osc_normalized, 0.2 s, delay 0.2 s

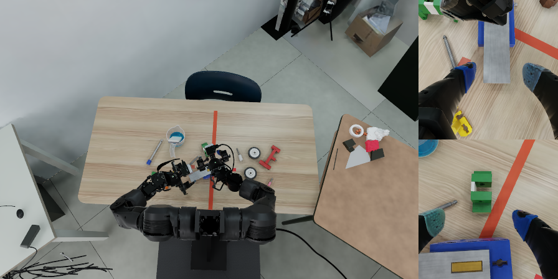R 341 9 69, 65 27 -71, 38 -93 0, 79. L 234 93 76, 29 -66 -69, -91 -42 2, 54. Camera -41 -6 1324, 35 1 -94, 2 -100 -1

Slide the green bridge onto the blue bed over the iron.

[0.008, 0.000, 0.005, 0.008, -0.011, -0.002, -0.13, 0.000, 0.000, 0.000, 0.000, 0.000, 0.000, -0.19]
